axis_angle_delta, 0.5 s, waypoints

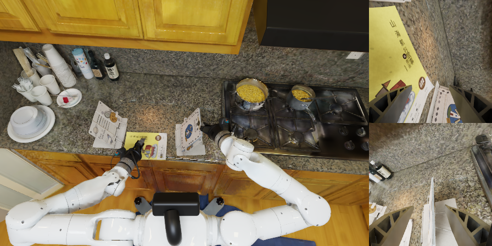R 472 -135 248, 78 31 -54, 5 -90 -44, 44. L 442 189 82, 87 -33 -36, 25 -32 91, 54. Camera -90 -17 1146, 53 -1 -85, 1 -100 1

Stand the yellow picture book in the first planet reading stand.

right rotation: 0.11 0.94 0.34 0.1; gripper: 4.4
left position: -12.7 5.5 -4.0; rotation: -0.59 -0.57 0.57 23.0; gripper: 4.8
